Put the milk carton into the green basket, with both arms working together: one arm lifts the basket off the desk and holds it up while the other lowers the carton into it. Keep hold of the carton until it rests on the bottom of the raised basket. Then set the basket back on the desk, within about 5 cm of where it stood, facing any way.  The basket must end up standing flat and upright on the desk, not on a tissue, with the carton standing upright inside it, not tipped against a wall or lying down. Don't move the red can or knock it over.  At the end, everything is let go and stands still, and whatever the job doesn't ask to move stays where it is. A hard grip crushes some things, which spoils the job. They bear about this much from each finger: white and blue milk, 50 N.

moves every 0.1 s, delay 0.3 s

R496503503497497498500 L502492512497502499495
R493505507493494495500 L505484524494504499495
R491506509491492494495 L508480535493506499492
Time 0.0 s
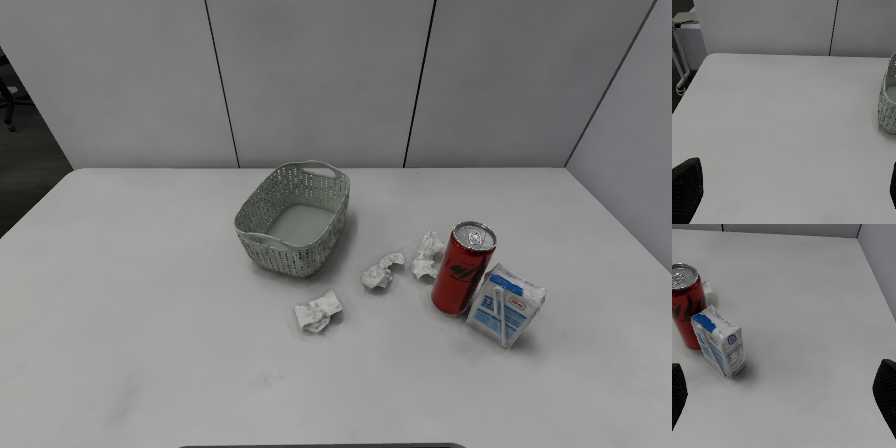C542 R576550277503548588600493501099 L420542278496545589600499506100

R491505509492492495495 L510479541493506499494
R492503509494493496500 L512481543493507498500
R492501509495493496500 L513485544494507498494
R493500510495493496500 L514490545494506498495
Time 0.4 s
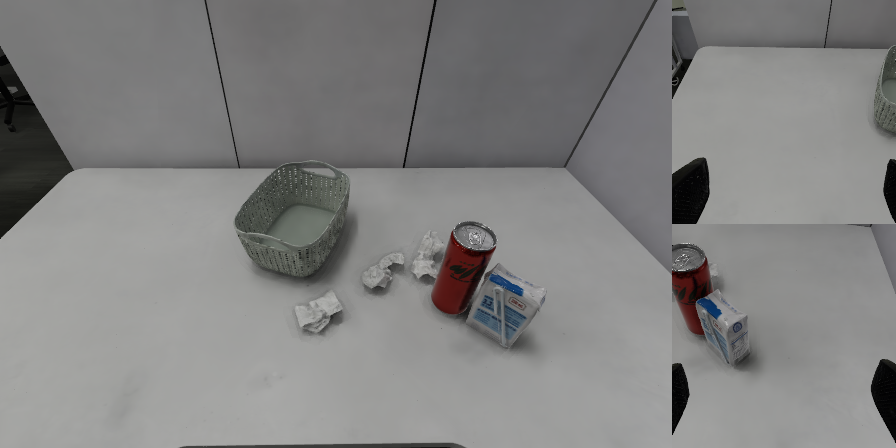C542 R574553279499556583599489509095 L421538287499554584600499502091

R493500511495493496500 L514492545494505499500
R495498508497495497500 L510494532496503499500
R495499509497495497495 L510497531497503499494
R494500510496494498495 L512501535496503500494
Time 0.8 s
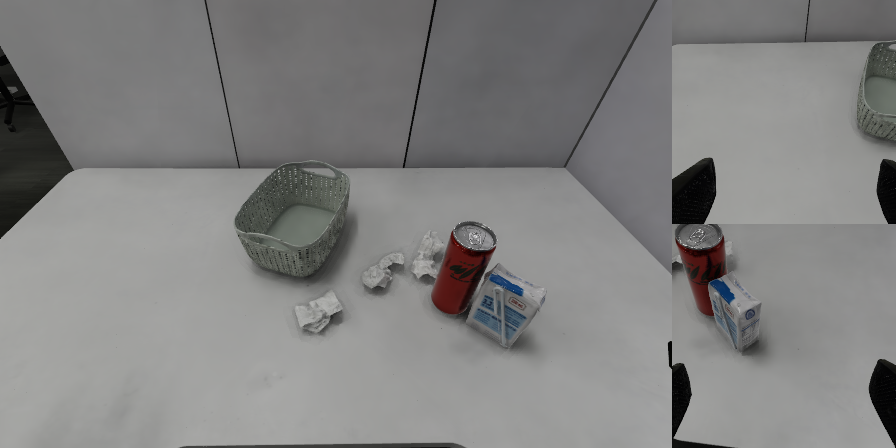C542 R571555281495563578597486518095 L426535300507561579600496494086

R493501511495493497500 L516503542495505500500
R495498509497495498500 L513501531497504500500
R495499510497494498500 L513503531497503500495
R494501511496493498500 L516507534497504499495
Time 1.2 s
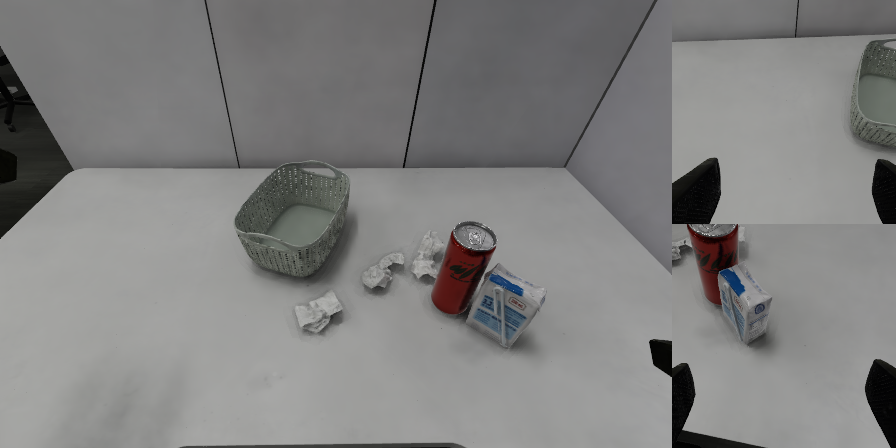C542 R570557283492568573596484525091 L429536311510566574600496491080

R494502512496492498500 L519510539496504499500
R495500510498494499500 L514507529498503500500
R495500511498493499495 L516509528497503499494
R494501512496492499495 L518513531496503500494
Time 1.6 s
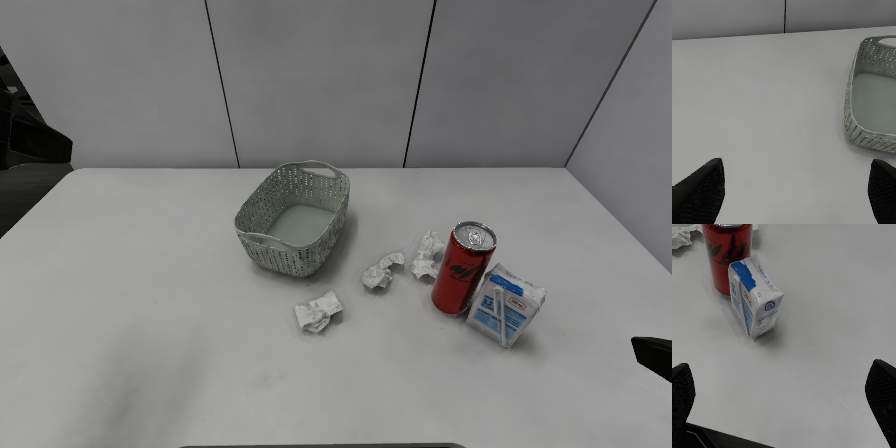C542 R568558285489572568593484532091 L433539321511571570599496488076

R494503514495491499500 L521515536496504500500
R496501512497494500500 L516511527498503499500
R496502513498494500500 L516514525498503499495
R496503515497493500500 L519517527498503500495
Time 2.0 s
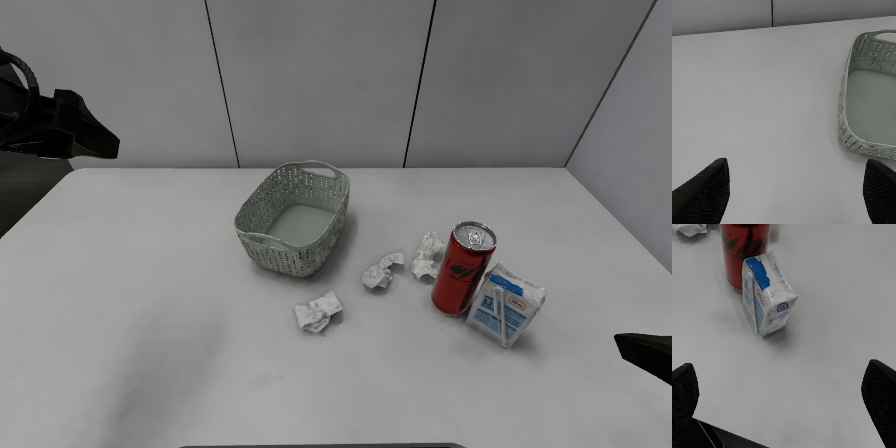C542 R566560288483576562590485542087 L438545330514575565599495485070

R495505517496491500500 L523522531496504500500
R497502513498494500500 L517515523498503500500
R497504514498493501495 L517517522498503499494
R498506517498492502495 L519521524498503500494
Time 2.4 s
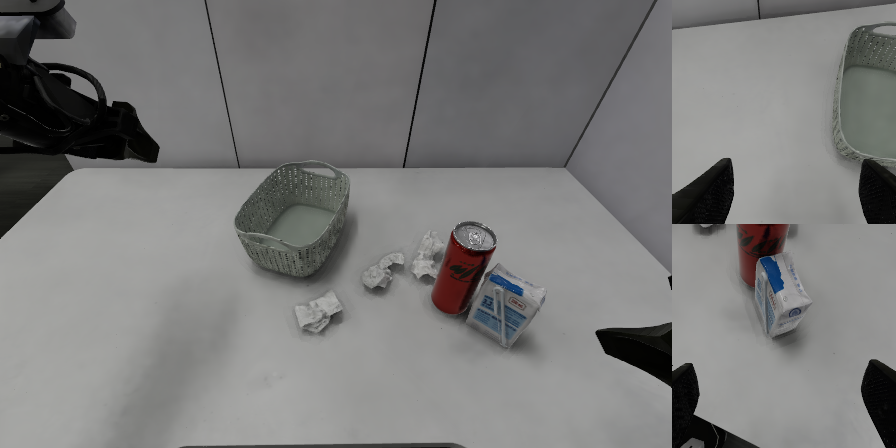C542 R564562291478580556586488550087 L443551338515578560598495482066

R497509520497490502500 L523526527497504500500
R498504516499493501500 L518519520498503500500
R499507518499493502500 L518520518498502500495
R501510520498493503500 L520523519497502499495
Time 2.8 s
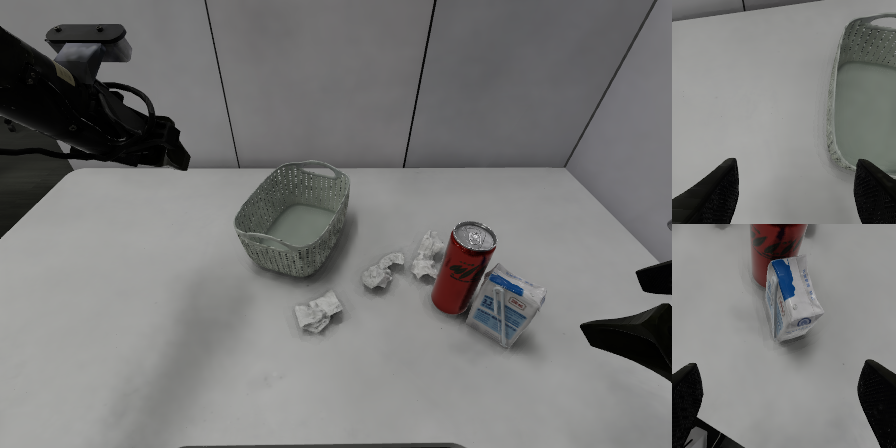C542 R563565295472582550581492558082 L448559344516581556598495479060

R501512521498492503500 L521526520497503500500
R501509519499494503500 L517522517498502500500
R502508516500495502495 L515518513499502500494
R502507515501496502495 L514514511499502499494
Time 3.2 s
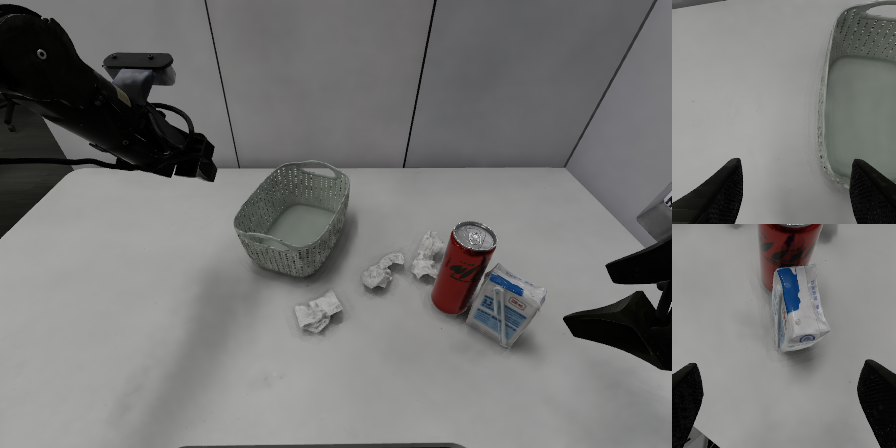C542 R563569300465583544575496566082 L453567350517584552597494477056

R503507513501497502500 L512512510
R503505512501498502500 L511511509
R503504510500498502500 L510509507500501500500
R502503509 L510507507
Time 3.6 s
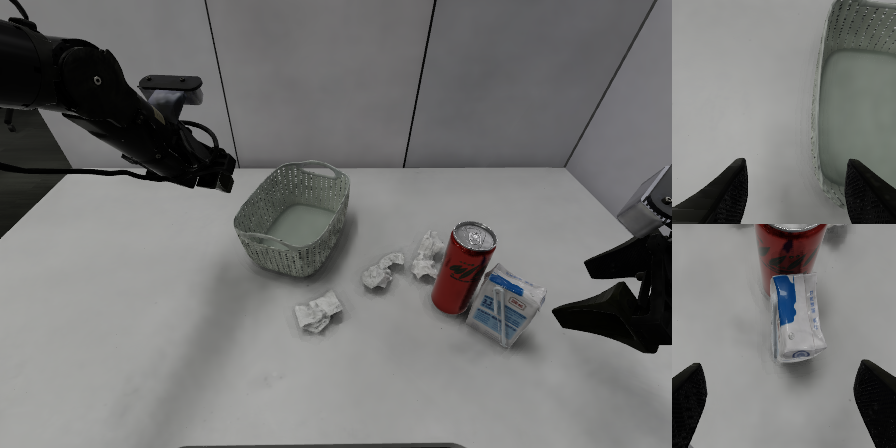C542 R563573303461582541572499570078 L456573352518585550597494476050

R502503508500499501500 L509507506
R502503508500499501500 L508507506500501500500
R502503508500498501500 L507507507
R502502507 L506504506
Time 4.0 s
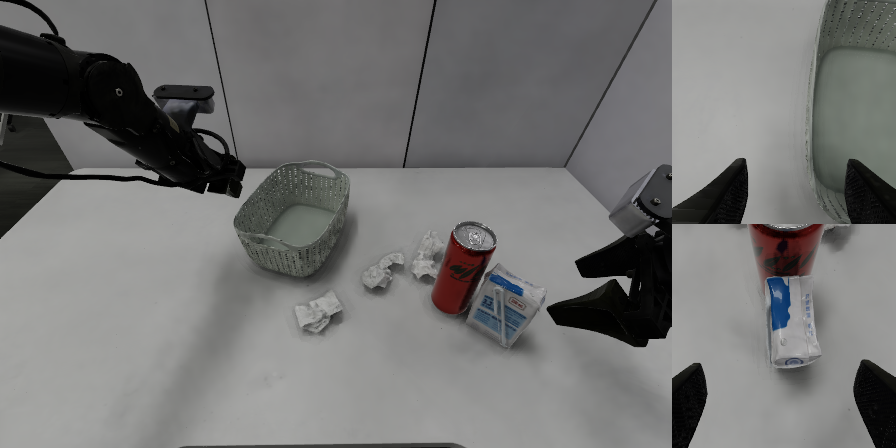C542 R563575305458582540570501572078 L458576353518585549597494475050

R502500506 L505502505
R502499505 L505500504
R502499504 L505500503
R502499503 L505500503
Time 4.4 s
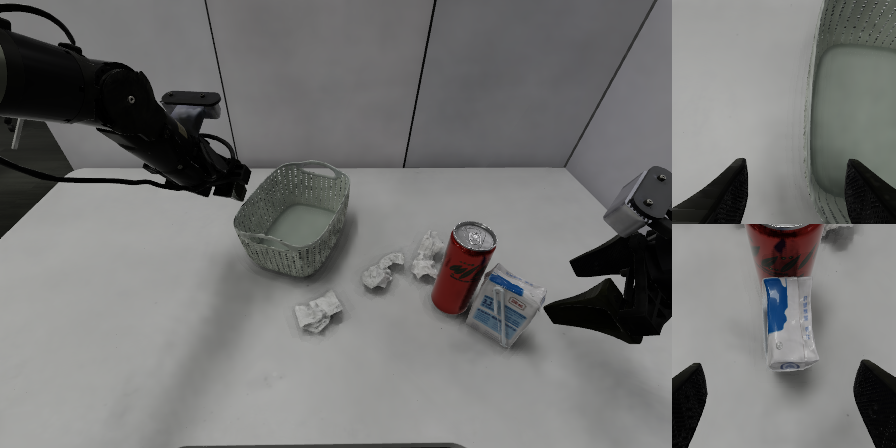C542 R563576306457582538568502573078 L459578354518586548597494475050

R501499503 L504500503
R501499503 L503500503
R501500502 L502500502
hold
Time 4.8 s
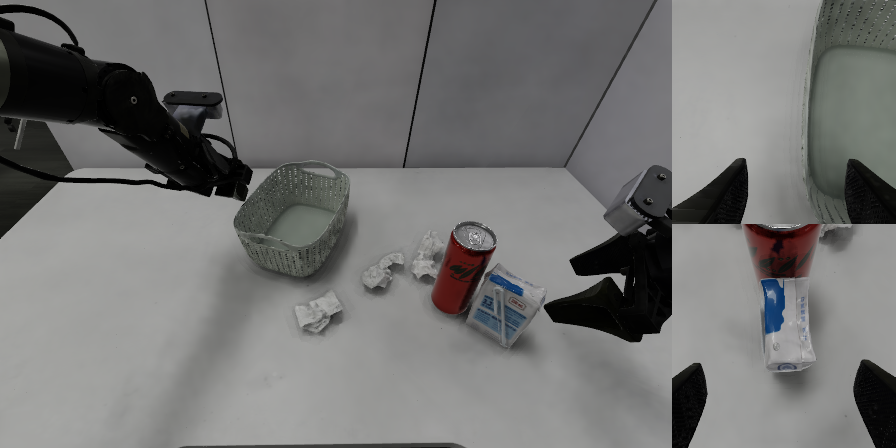C542 R564576307457582539569501573078 L460578355518586548597494475050

hold
hold
hold
R495510505500501500500 L504512507
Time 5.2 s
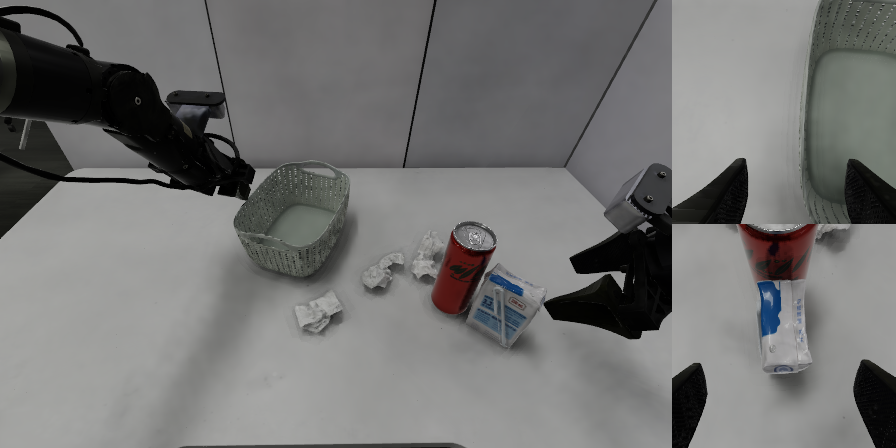C542 R564576307457582539569502573078 L460578355518585549597494475050

R490520510 L508524515500501500500
R489521510 L509524515
R487525509500500501495 L510527516500501500493
R485528509500500501495 L512529519500501499493
R484528508 L511528519
R486526507499500500494 L510527517500501500490
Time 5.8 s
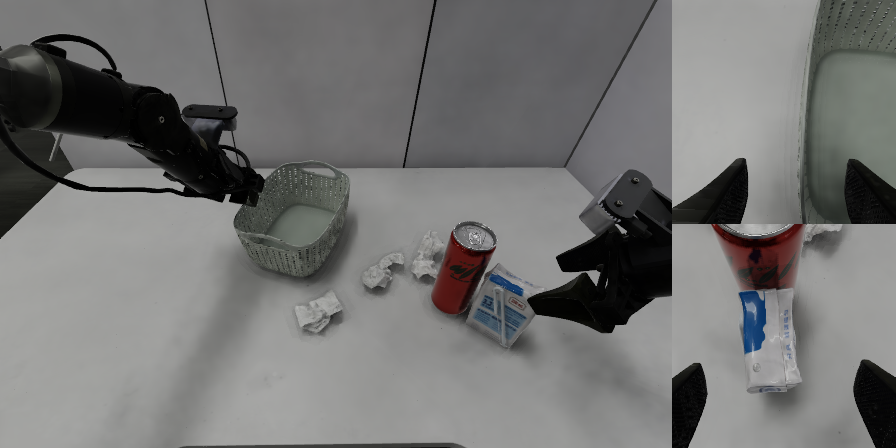C542 R562581312459581541571500571076 L463586360518586548596494474047

R487524506499500500494 L510524516500500500490
R490516502499499500471 L507515510500500499473
R493509498499499500474 L504506505500500499477
R496504495499499500487 L501501501501500500489
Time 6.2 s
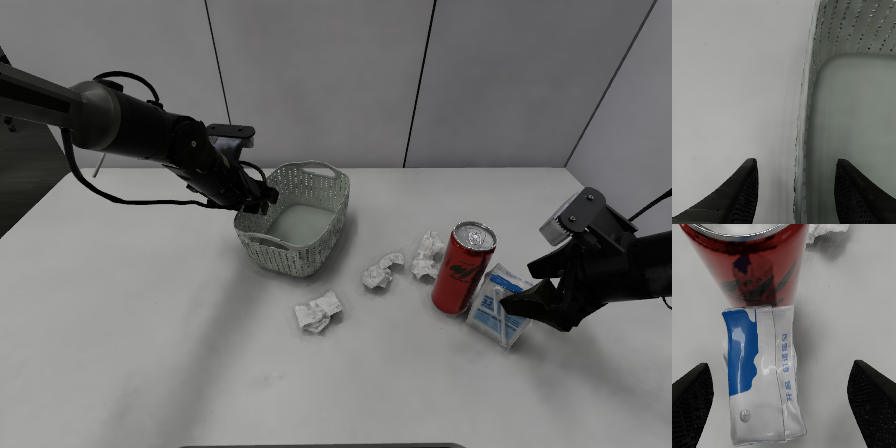C542 R558589317459581542571500570069 L466596366519586548596494473035

R498504494
R498504494
R498503495
R498502496499499500481 L499500499499500500487
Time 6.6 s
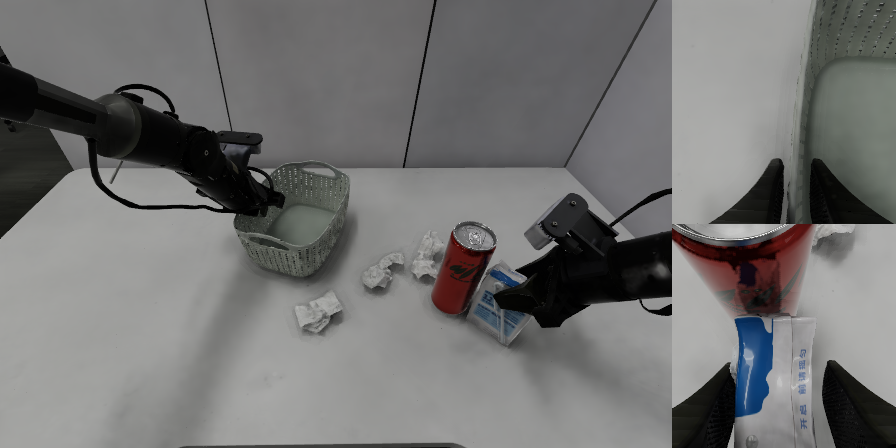C542 R557591317458581542571500570043 L467598367519585548596494473013

R498501497499499500481 L499500499499500500487
R498501497499499500489
R498501498499499500493
R498501498499499500494
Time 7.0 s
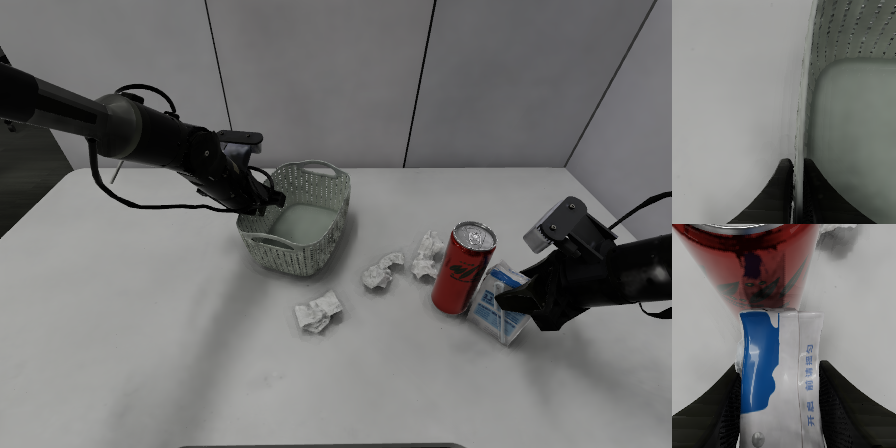C542 R557591317459581542571500570032 L467598367519585548596494473003

R498500498500499501494
R498500498500499501504
R498491491 L499497499
R498482484 L500495499
R498471477 L500492499
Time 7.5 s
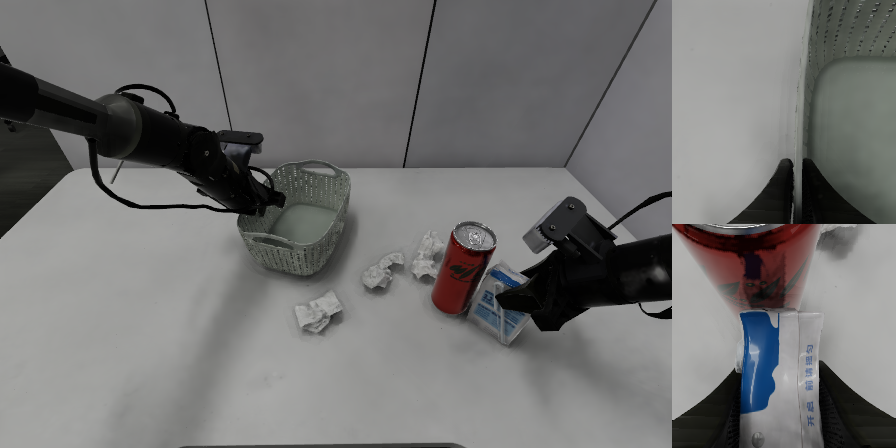C542 R557592317459581542571500570031 L467598367519585548596494473003

R498463477 L499490500
R499462479 L499488500
R495461481 L500486502
R492459483 L501483503
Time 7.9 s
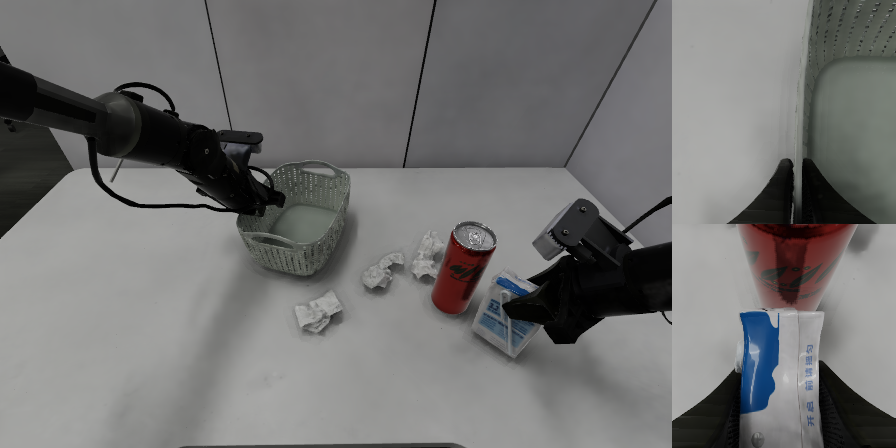C542 R556585309458582539569501572031 L467598366519586547596494473003

R489455486 L501481504503500499498
R482454494503501500500 L502479505503501499498
R476456501503501500500 L502478505503502499498
R471457505504501501500 L502478505503503498498
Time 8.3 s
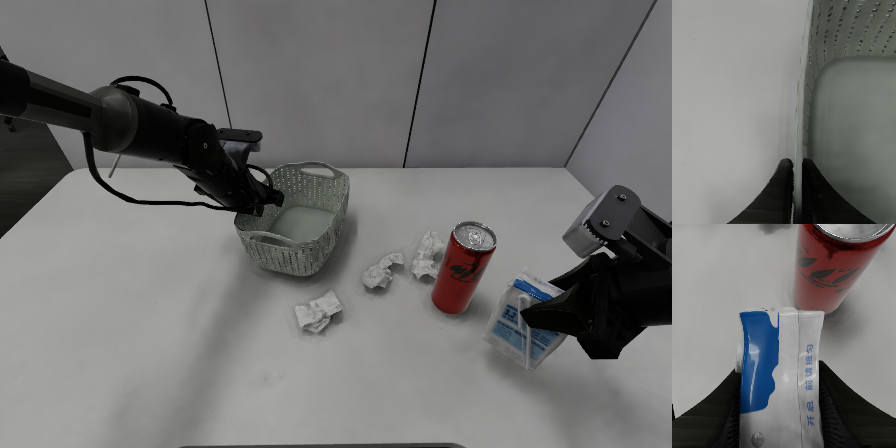C542 R553575301457582537569503572031 L466596366518587545596494473003

R481466508505502501500 L502482504503502498498
R480466513505502502500 L502482504503502499498
R476465518506501502500 L502481504503503499498
R469460522506501502500 L502479504503504499498
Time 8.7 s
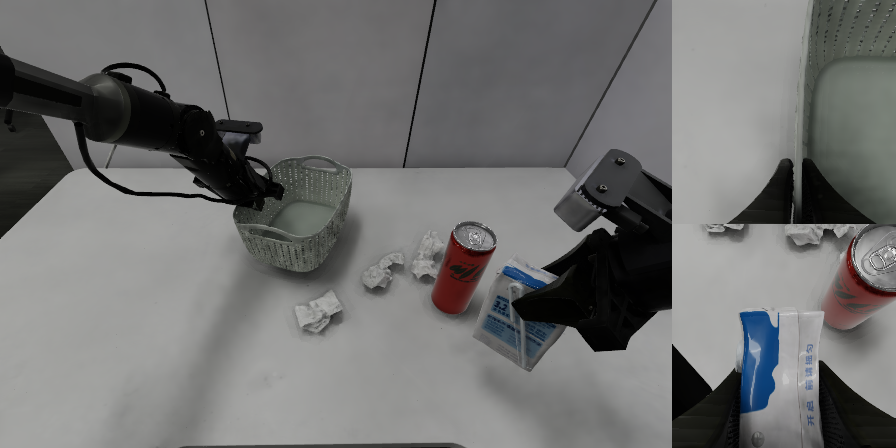C542 R544566298458584534567504574031 L468593365520587545595494469003

R478469519505501502500 L502481504504503499498
R481472526505501503500 L502482504504503499498
R480472533504500502500 L503481503503503499498
R477468540505500502500 L504480502503504499498
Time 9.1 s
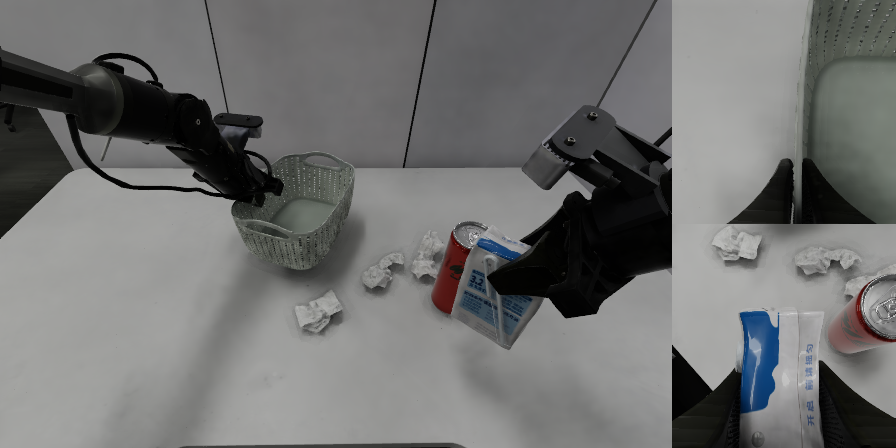C542 R537558301458584535567502574031 L468590365522587544594494466003

R483473531505501503500 L503483503503503498498
R486476534505500503500 L504483503503503498498
R487477539505500503500 L504483502503503499498
R486475547505499503500 L505482501503504499498
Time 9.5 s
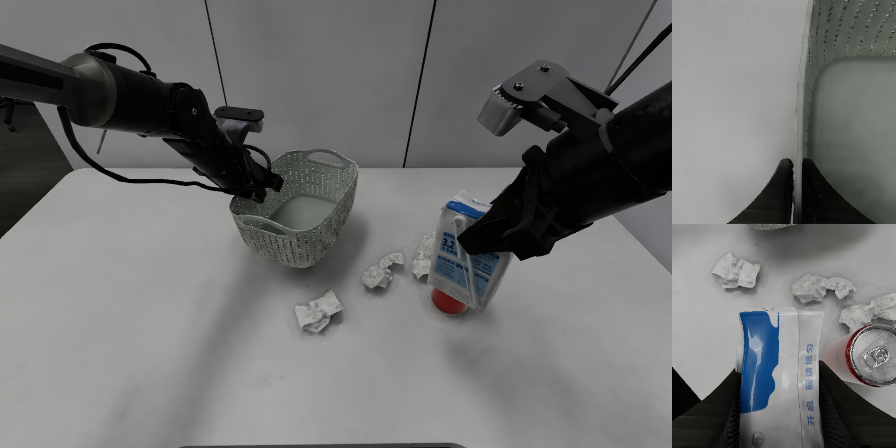C542 R531554310458584534566502575031 L469587364524587543592494462003

R490476537506500504500 L504483502503502499498
R491477537506500504500 L505485501503502499498
R491477539505500504500 L505485501503502499498
R490476543505500504500 L505485501503502499498
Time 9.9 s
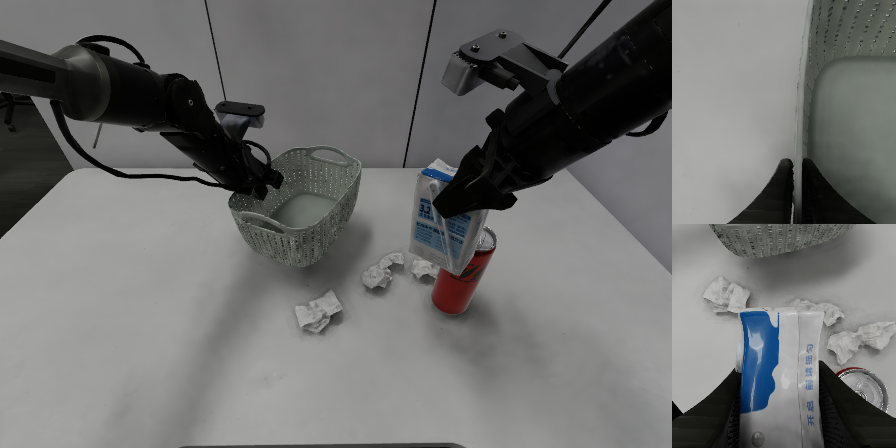C542 R528552320459585533565502576031 L470586364526587542591493458003

R492477538506500504500 L506486501503502499498
R493478532506501504500 L506487501503502498498
R494479528505501504500 L506487501503502498498
R495479525505501504500 L506488501503501499498
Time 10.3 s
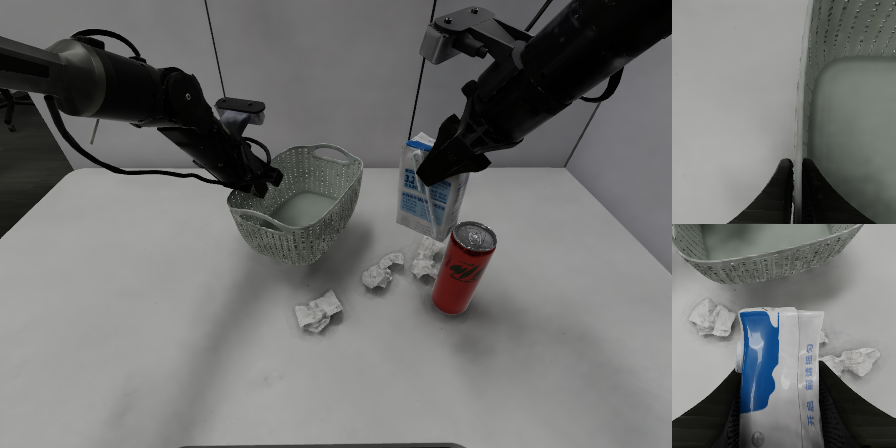C542 R525550330458585532563502577031 L470584363526587542590493457003

R496479522505501504500 L505489501
R497480520505501504500 L505489501
R497480518506501504500 L504489501
R497480518506501504500 L503489502503501499498
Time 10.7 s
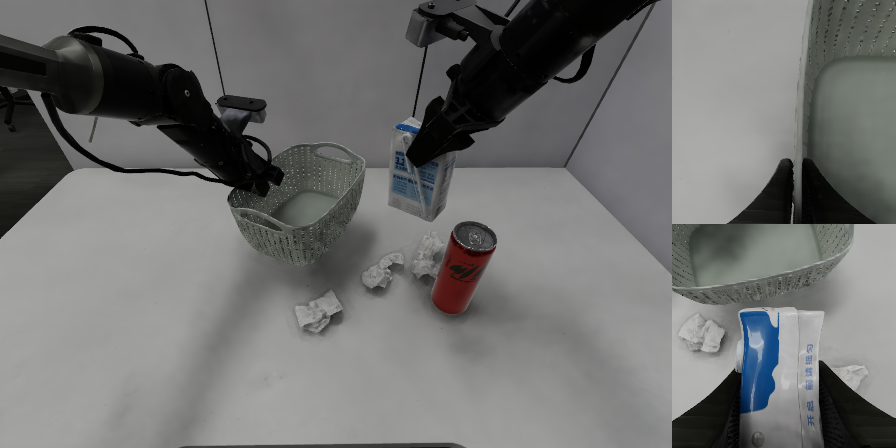C542 R524549336458585531563503577031 L471584363527587541590493456003

R497480518506501504500 L503489502503501499498
R497480518506501504500 L503490502503501500498
R498481515506501504500 L503490502
R499481511506501504500 L503490502
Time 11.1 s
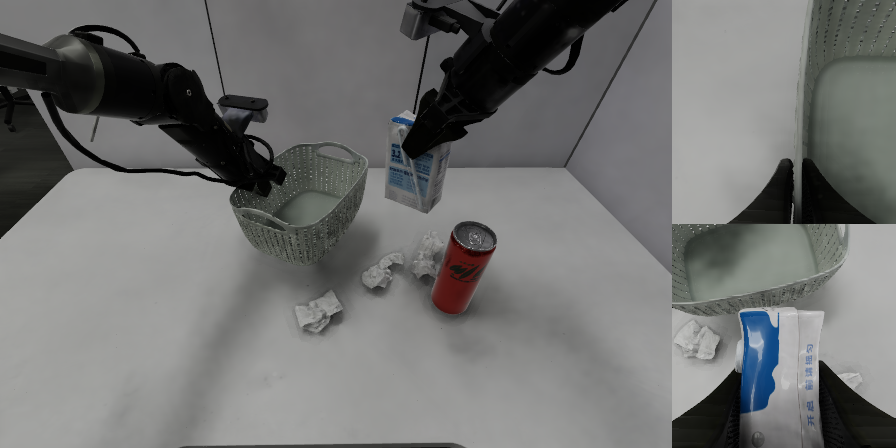C542 R523549339458585531563503578031 L472583363528587541589493456003

R500481510505501504500 L502492502
R500481509505501504500 L501494502
R499481509506501504500 L500497502
R499481509506501505500 L500498501
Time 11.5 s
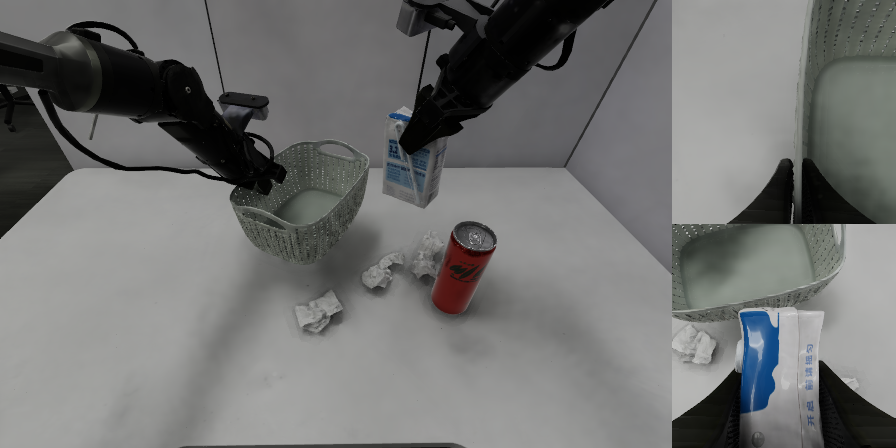C542 R523548340458585531563503578031 L473582363528586542589493455003

R499484508505501504500
R499487506505501503500
R500491504503501502500
R500495502
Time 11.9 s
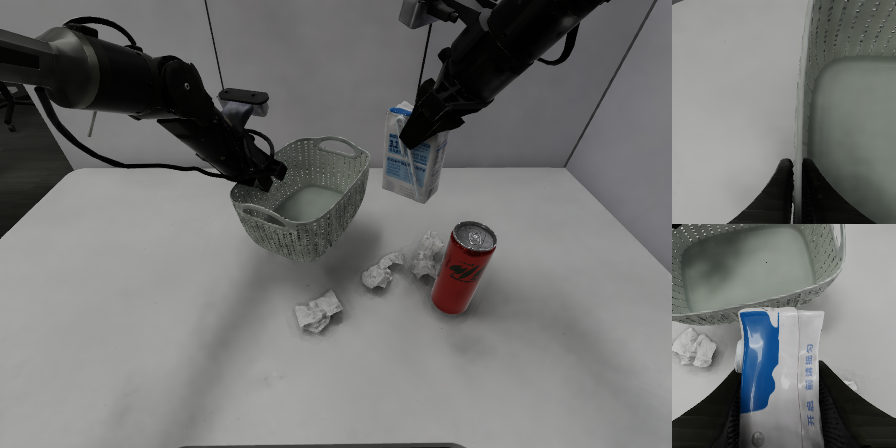C542 R523546342456584532563503578031 L473581363528586543589493455003

R500497500
R500498500
hold
hold
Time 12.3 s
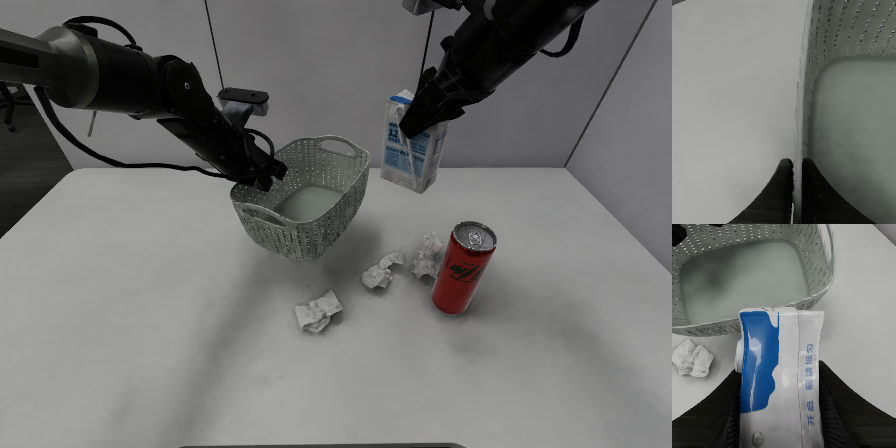C542 R523544343455582535564502577031 L473581363528586543589493455003

hold
R488499508500499500500
R475497516500498500500
R478500514
R474506513498498498500
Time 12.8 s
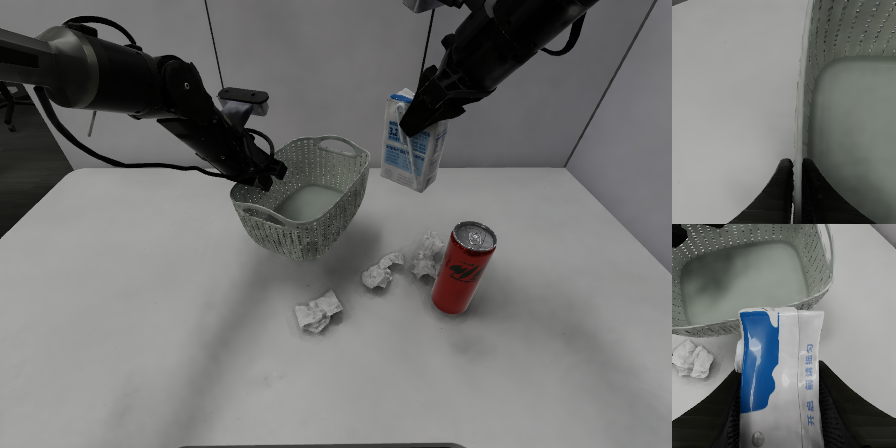C542 R522543344455582536564501577031 L473581363528586543589493455003

R471509516498497497500
R468507519498497497500
R466507520500497499500
R465508520501497500500
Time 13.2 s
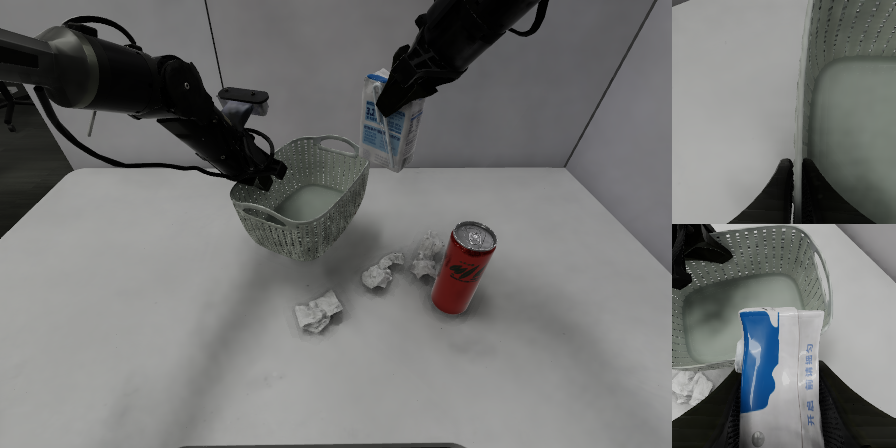C542 R514541351453580537562500578031 L473581363528586543589493455003

R465508521502497500500
R468519519500497499500
R471530517498498497500
R476535513497499496500
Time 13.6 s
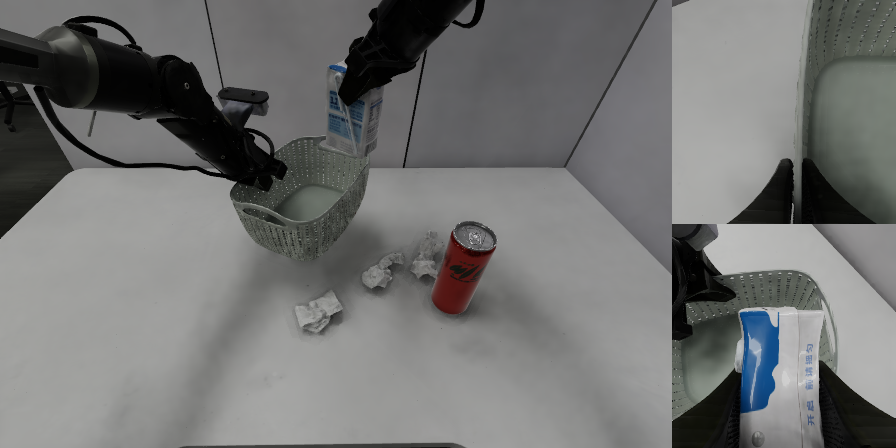C542 R502541359450578538559499581031 L473581363528586543589493455003

R485542507495500495500
R493546502494500495500
R497547501495500496500
R498546500497500497500
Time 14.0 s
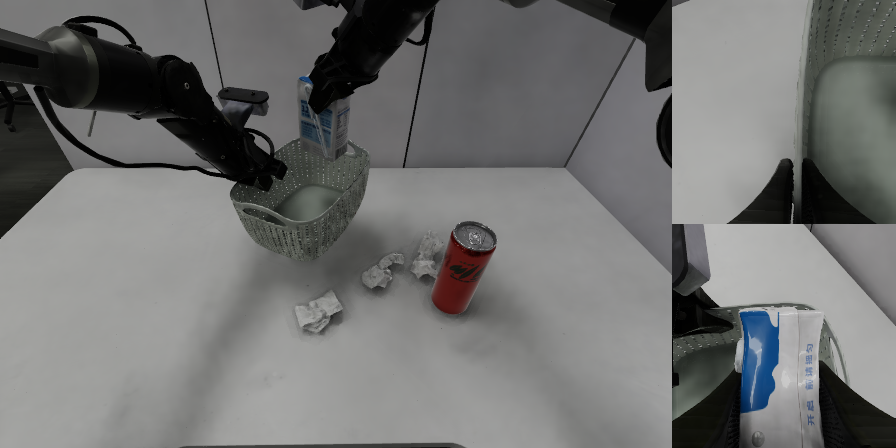C542 R494550364450579535558500582031 L473581363528586543589493455003

R498542500498500497500
R498536499
R498529498
R497524497
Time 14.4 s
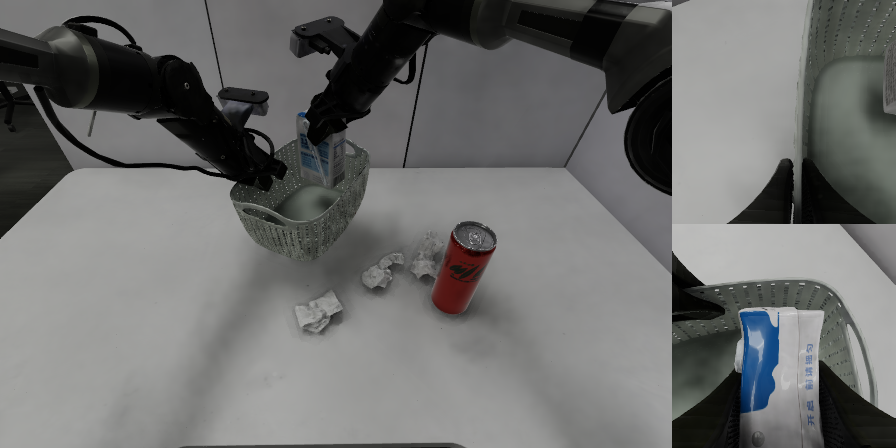C542 R494562364453582533559501581031 L473581363528586543589493455003

R497521497
R498518497
R498518497
R498518497
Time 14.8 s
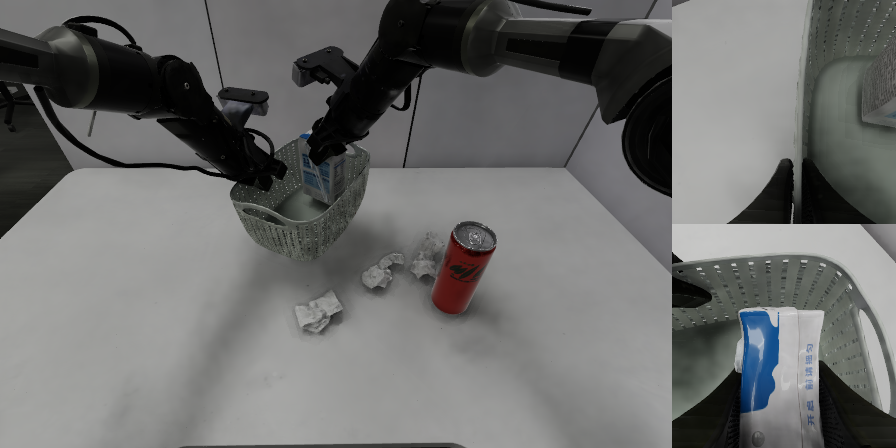C542 R494568364454582533559501581031 L473581363528586543589493455003

R498518497
R498518496
R499515496
R499513496
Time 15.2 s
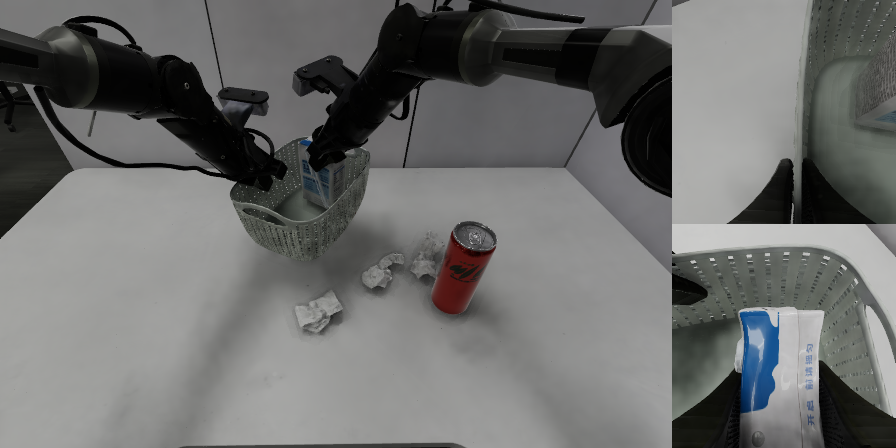C542 R494571365453582534559500581031 L473581363528586543589493455003

R499511496
R499510496
R499510496
R499510496
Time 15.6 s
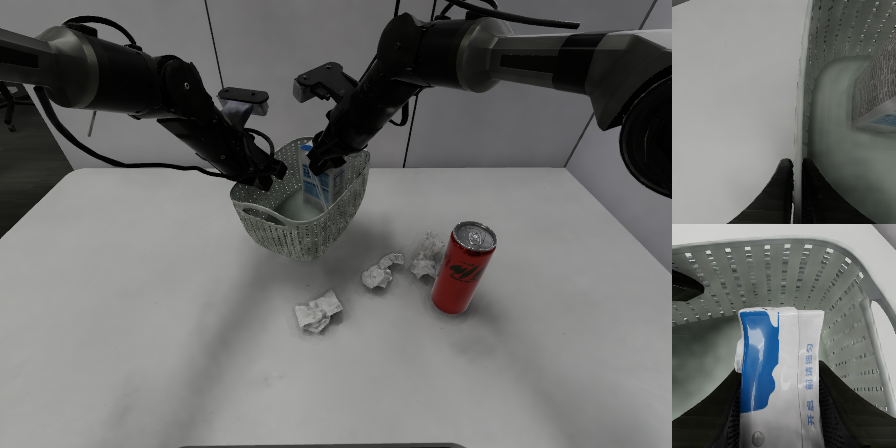C542 R494572364453582534559500581031 L473581363528586543589493455003

R498508497
R499507497
R499506498
R499505498
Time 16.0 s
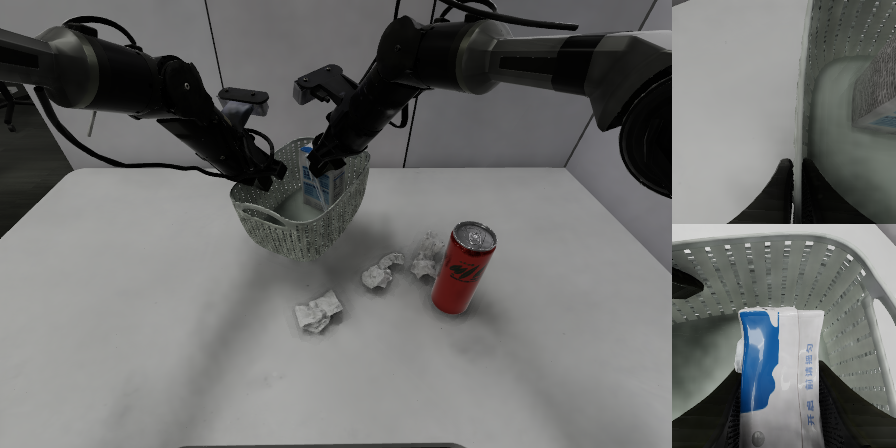C542 R494573364453582533559501581031 L473581363528586543589494455003

R500504499 L501499501
R500504499
R500503499 L501499501
R500503499 L501499501
R500503499 L501499501
R500503499
R500502499 L501499501
L501498501
L501498501
L501498501
L501498501
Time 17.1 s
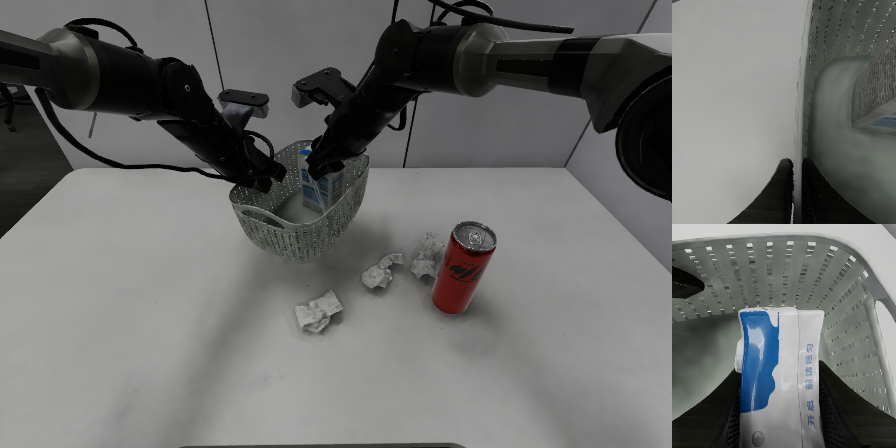C542 R493574364453582533558501581031 L472581363528586543589494455003

L501498501
L501498501
L501499501
L501498501
R500501500500500500531 L500498501
R500501500500500500531
R501500500500500500519
R502499501
R502499501
R502499501
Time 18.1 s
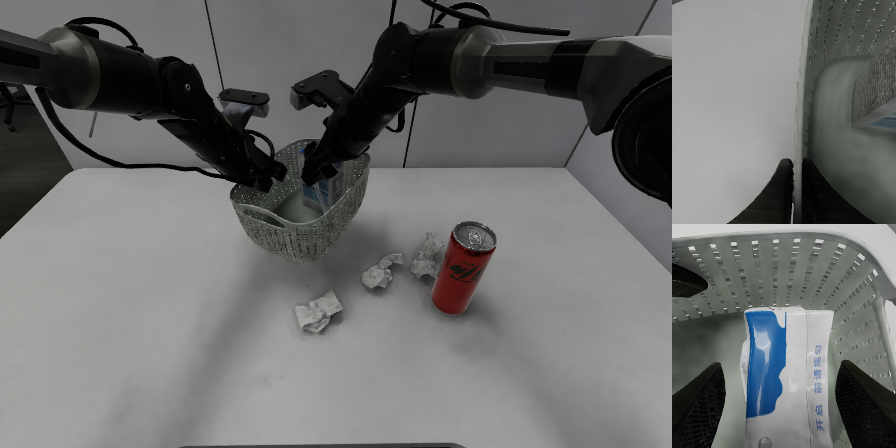C542 R493575363453582532558501582060 L473581363528586543589494455003

R502499501
R507487497
R512475493
R517464488
R522459485
R525460484
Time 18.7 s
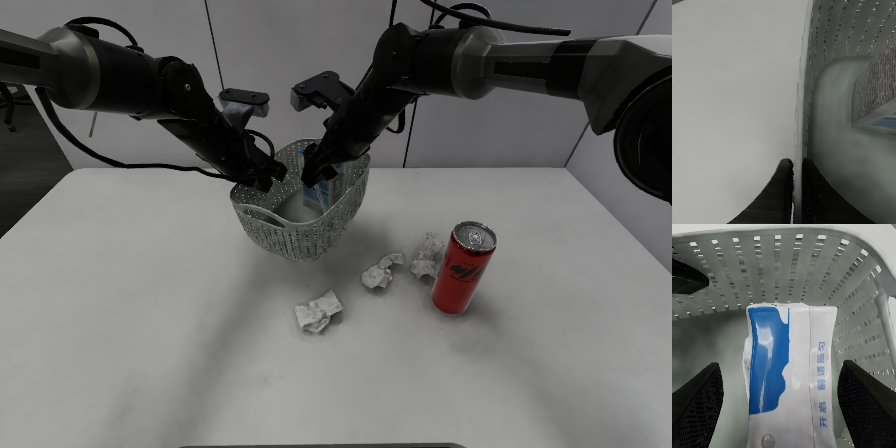C542 R493573362454583532558501582060 L473581363528586543589494455003

R518473489
R521483483 L496503503500498500498
R525490476 L492505507500496500498
R530490471 L489507509500493500498
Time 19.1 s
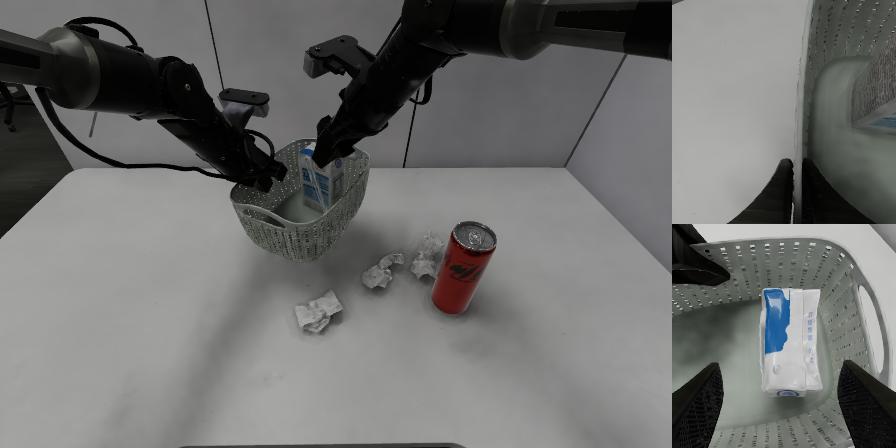C542 R499560358453582533558501581060 L473581363528586543589494455003

R522488481 L490507508500494500498
R522488481 L489513509501492500498
R524489477 L489519509501490501498
R529490472 L489526509501487501498
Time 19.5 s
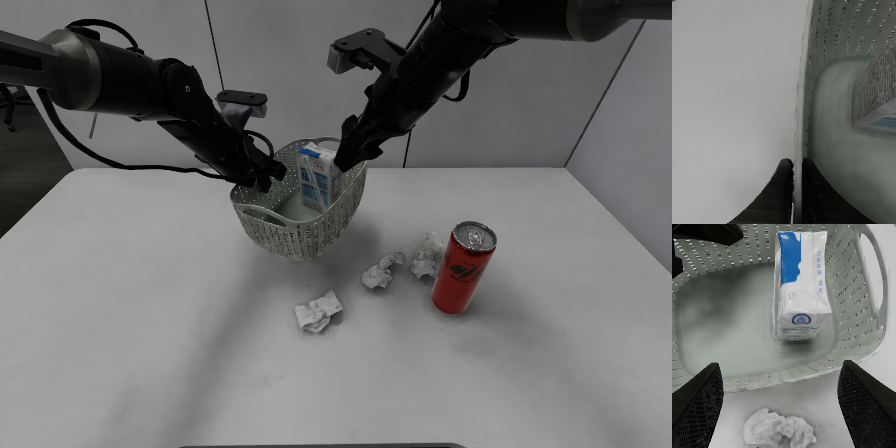C542 R508558349454583531557501582060 L471582364527586543591492459003

R521491480 L491523506500490501498
R521491480 L493529503500495502498
R524491477 L498534501
R519492482 L499527501
